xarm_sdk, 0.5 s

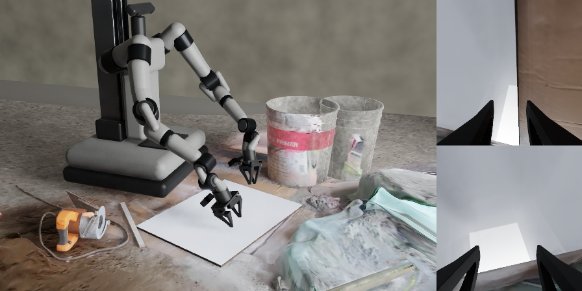R 507 -286 44, 39 15 -91, 21 94 25, 55. L 466 61 41, 23 -32 -92, 37 90 -23, 31. Camera 985 -1702 875, -34 88 -34, 93 36 0
right.set_servo_cartesian([507.4, -285.9, 44.1, 164.7, 19.4, 162.1])
right.set_gripper_position(517)
left.set_servo_cartesian([466.1, 60.7, 41.3, -166.1, 19.0, 162.6])
left.set_gripper_position(290)

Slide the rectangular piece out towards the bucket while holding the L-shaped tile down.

right.set_servo_cartesian([504.6, -285.6, 41.9, 165.0, 20.3, 162.1])
right.set_gripper_position(522)
left.set_servo_cartesian([460.2, 71.1, 32.4, -167.3, 18.9, 162.5])
left.set_gripper_position(292)
